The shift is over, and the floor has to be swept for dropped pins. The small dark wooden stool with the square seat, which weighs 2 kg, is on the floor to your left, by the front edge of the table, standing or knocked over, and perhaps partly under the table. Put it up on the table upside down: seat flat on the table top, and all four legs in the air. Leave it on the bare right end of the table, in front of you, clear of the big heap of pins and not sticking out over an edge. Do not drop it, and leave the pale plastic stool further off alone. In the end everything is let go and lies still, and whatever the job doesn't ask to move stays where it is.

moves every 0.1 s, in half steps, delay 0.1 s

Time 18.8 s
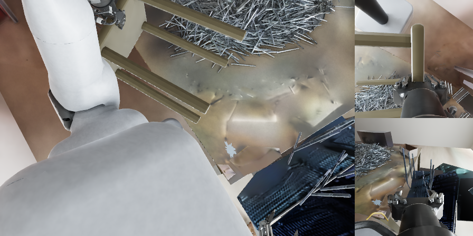C580 R586719212555558560573501432088e462666129 L458704361500600509412496547030e465549313

L590480405490516510490e497478430
L560482412493518511490e496484439
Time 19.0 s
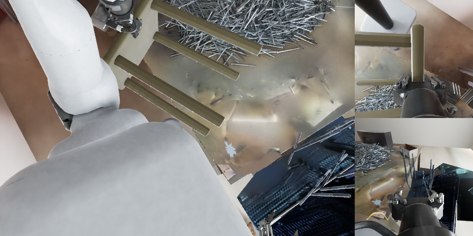C580 R586719212555558560573501432088e462666129 L465703354497600506413495550030e466547308

L537486428495516509490e495488453
L520492455496510508490e494494471
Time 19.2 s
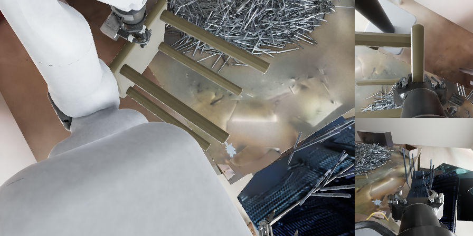C580 R586719212555558560573501432088e462666129 L471701344492600503417492555030e466546302

L510496484500506503490e494498489
L507498499
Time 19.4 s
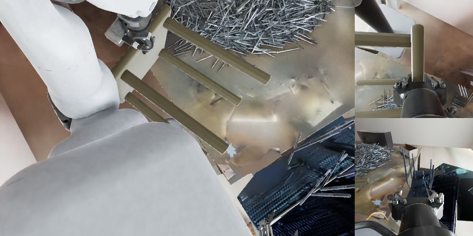C580 R586719212555558560573501432088e462666129 L471701341491600502418491556030e466545300

L506498501
L503498497
